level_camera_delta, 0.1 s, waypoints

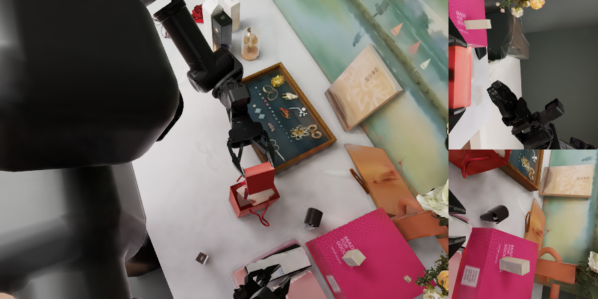R 125 732 -10, 65 53 55, 64 0 -77, 25. L 81 683 226, 30 8 -95, -95 5 -29, 65. Camera 936, 0 93 38, 100 0 0

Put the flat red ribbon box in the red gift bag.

R500500500500500500501 L495511488486495502491
